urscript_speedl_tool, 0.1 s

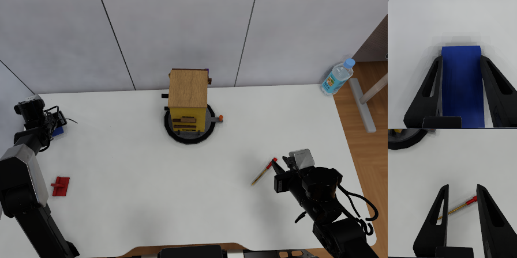R 236 700 225, -24 54 81, 96 1 28, 31. L -526 853 443, -29 72 63, 91 0 42, 41. Camera 879, -1 91 42, 100 1 0

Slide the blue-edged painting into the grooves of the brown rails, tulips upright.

speedl(in_tool([0.000, 0.000, 0.000, 0.00, 0.00, 0.00]), a=5) # right
rq_move(171) # right
speedl(in_tool([-0.005, 0.003, 0.002, 0.00, 0.00, 0.00]), a=5) # left
rq_move(255) # left
